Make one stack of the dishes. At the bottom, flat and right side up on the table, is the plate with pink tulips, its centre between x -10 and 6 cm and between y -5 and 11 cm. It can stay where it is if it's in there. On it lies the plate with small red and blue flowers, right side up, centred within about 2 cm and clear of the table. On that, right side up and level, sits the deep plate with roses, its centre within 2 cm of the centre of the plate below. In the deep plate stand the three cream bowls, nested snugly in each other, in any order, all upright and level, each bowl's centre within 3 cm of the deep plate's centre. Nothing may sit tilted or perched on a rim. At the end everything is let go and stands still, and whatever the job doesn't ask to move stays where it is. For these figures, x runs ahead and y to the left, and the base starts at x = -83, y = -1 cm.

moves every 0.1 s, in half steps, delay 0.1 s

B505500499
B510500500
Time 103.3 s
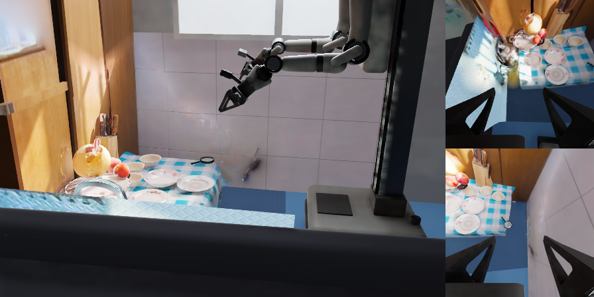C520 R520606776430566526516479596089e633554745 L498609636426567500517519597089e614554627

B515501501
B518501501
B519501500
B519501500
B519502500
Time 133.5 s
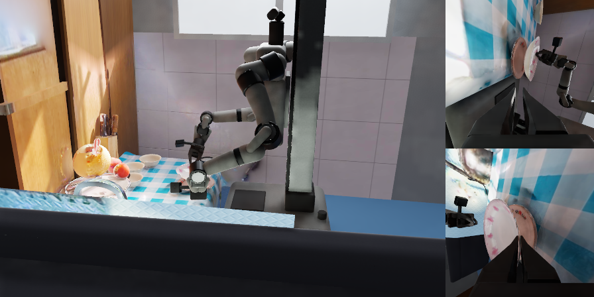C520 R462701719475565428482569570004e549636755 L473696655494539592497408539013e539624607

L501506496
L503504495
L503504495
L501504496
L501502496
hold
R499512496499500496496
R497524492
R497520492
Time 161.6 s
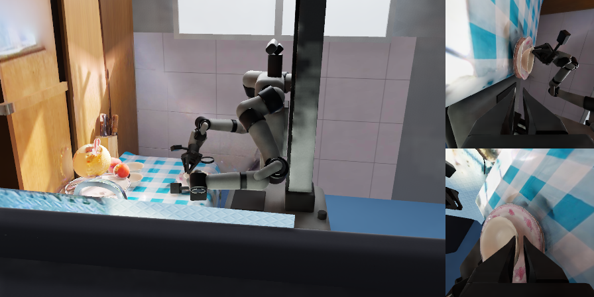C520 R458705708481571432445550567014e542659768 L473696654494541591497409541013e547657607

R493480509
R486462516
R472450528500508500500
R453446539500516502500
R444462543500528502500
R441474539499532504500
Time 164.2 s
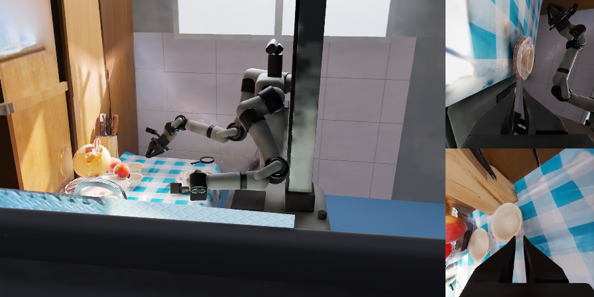C520 R404698746428569492535546582014e515659726 L473696654494541591497409541013e547657607

R482492499498506502500
R481494507500508502500
R483494509500510502500
R482492505500508502500e480478477
R482492505500508500500e480476477
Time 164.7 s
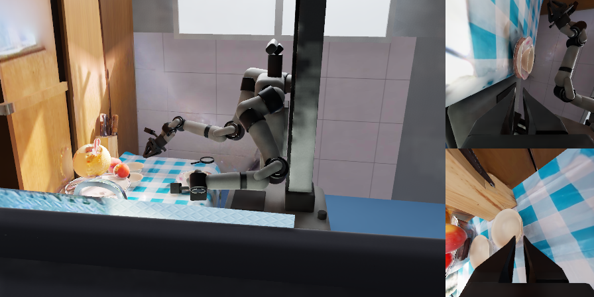C520 R401699748427569497540546579014e512656723 L473696654494541591497409541013e547657607

R485488496
R489486494
R496490499
R496492501
R496492501
R496492499
R498492498
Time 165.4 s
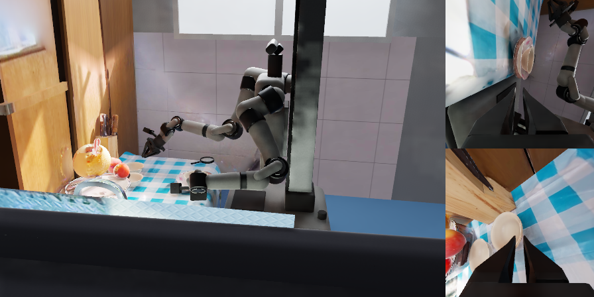C520 R399698747427568497541547578014e510654721 L473696654494541591497409541013e547657607

R498494498
hold
hold
hold
hold
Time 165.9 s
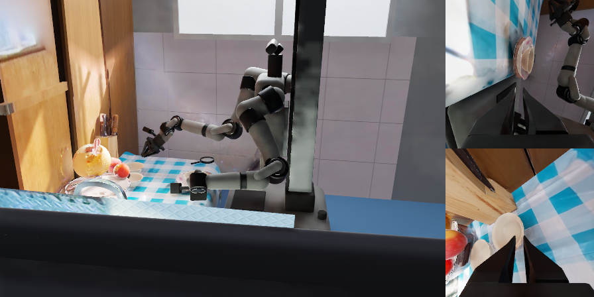C520 R399698747427568497541547578014e509653721 L473696654494541591497409541013e547657607

hold
R494516501500500500518
R486532500500500500518
R490526498500498500511
R490518501
R485514506
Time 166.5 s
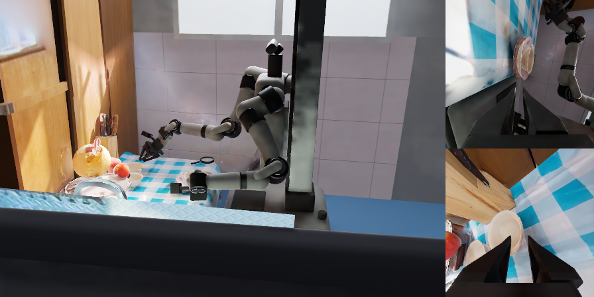C520 R396703746427568497541548578030e508652722 L473696654494541591497409541013e547657607

R486518502
R492512503
R491506507
R489506508
R491510505
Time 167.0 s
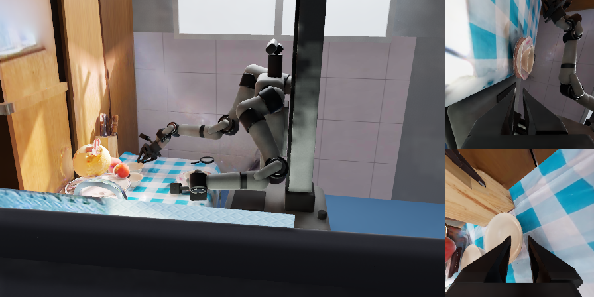C520 R393707746427568497541548578030e505649725 L473696654494541591497409541013e547657607

R491510505
R491510505
R493504507
R497498507
R499496506
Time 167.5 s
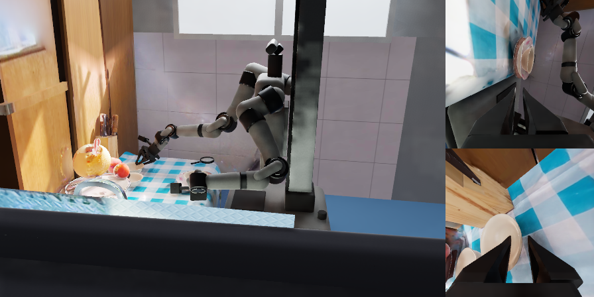C520 R392708746427568497541547578030e503647726 L473696654494541591497409541013e547657607

R499498506
R501500506
R501500506
R501500506
hold
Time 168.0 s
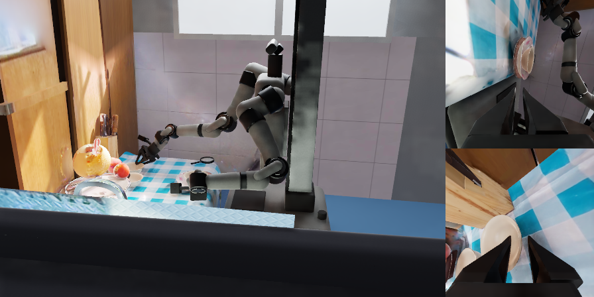C520 R392708747427568497541547578030e503647727 L473696654494541591497409541013e547657607

hold
hold
hold
R500498500500500500469
R500498500500500500469
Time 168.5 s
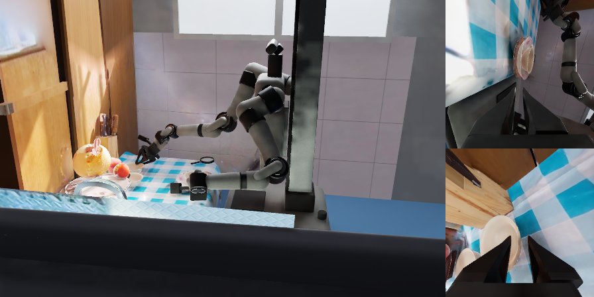C520 R392709747427568497541547578018e503647727 L473696654494541591497409541013e547657607

R500498500500500500482
R500500500500500500495
R500498500500500500495
R502498500500500500495
R506478497498500500495
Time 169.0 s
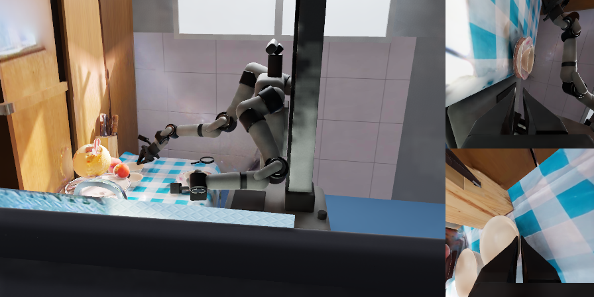C520 R392708747427568497541547578005e504648726 L473696654494541591497409541013e547657607

R509456493494500503495
R523442478494490503495
R538442458494476501495
R552456456496470501495
R563476460498470498495
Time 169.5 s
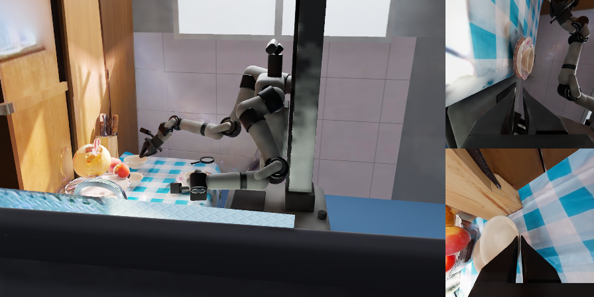C520 R398695742427567486529549582005e510654724 L473696654494541591497409541013e547657607

R557492473497478496495
R554486470497474496495
R555474461498466498495
R538474470498476502495
R543484475500476500495
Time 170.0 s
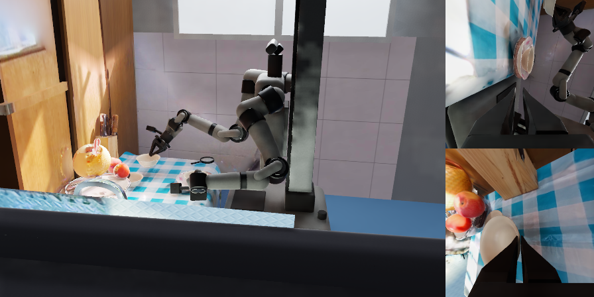C520 R411691736433568470511549586005e519662730 L473696654494541591497409541013e547657607

R557488461500468498495
R544488469498476498495
R545492473500476498495
R557492461498468498495
R546494469498474498495
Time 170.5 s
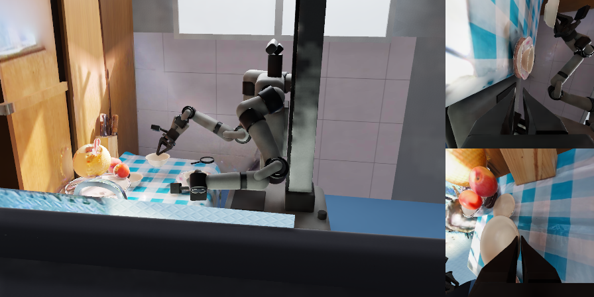C520 R423689728443569455491549587005e525664738 L473696654494541591497409541013e547657607

R547500473500476498495
R559498463500468498495
R549496464498474498495
R550502472500476498495
R561500463500468498495e528488563
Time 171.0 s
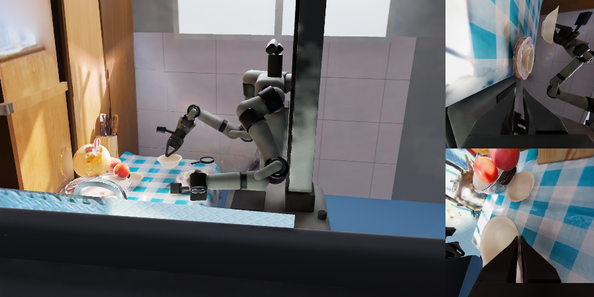C520 R436689721457570443472550582005e532665751 L473696654494541591497409541013e547657607

R550498466500474498495e520486556
R545500477502478498495
R548490473502472502495
R544488469498474500495
R546498469498474500495
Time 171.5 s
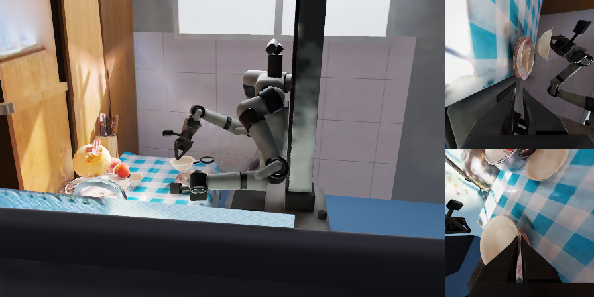C520 R448690714471571436457550575005e536662761 L473696654494541591497409541013e547657607

R548502469500472500495
R544502471500474500495e502464554
R527512480498486500495e506472538
R515522494
R517530493
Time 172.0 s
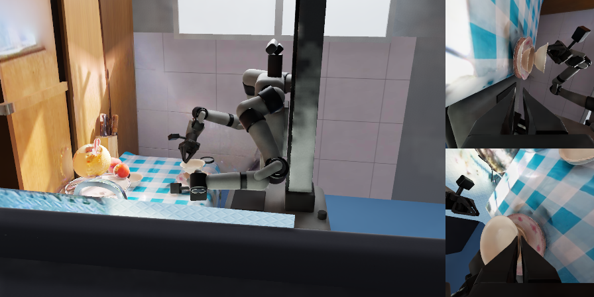C520 R455693709480570432446550568005e538657770 L473696654494541591497409541013e547657607

R518526487500498498495
R515516490e504490512
R505510495e500486514
R504510497
R500508498
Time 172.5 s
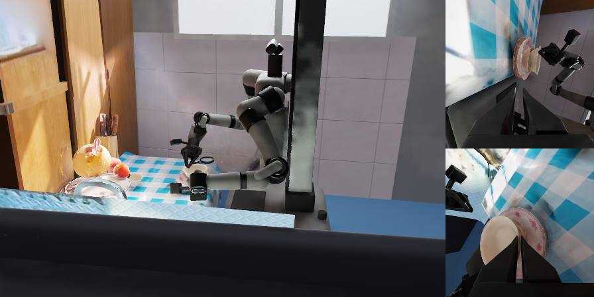C520 R458698708481571432446551567005e540656772 L473696654494541591497409541013e547657607

R501510496
R501512496
R503512493
R505506493
R503500493
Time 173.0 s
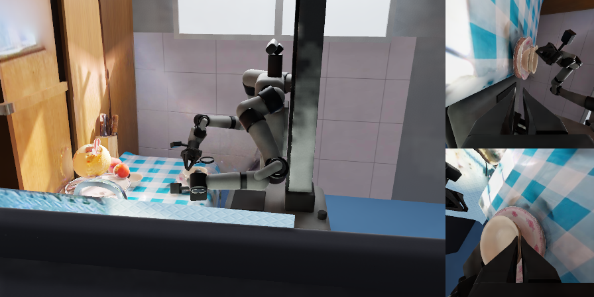C520 R457701708481571432446550568005e540656772 L473696654494541591497409541013e547657607

R503498493
R503498493
R503496493
R503496493
R503496493
R503498495
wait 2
R500498500500500500514
R500498500500500500510
R500498500500500500509
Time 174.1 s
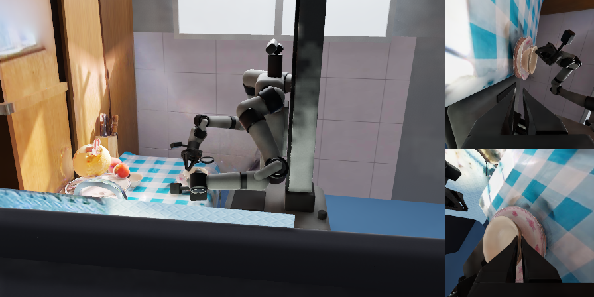C520 R458701708481571432446550567014e540656772 L473696654494541591497409541013e547657607

hold
hold
hold
R493482507
R486462516
R467450523500508500500
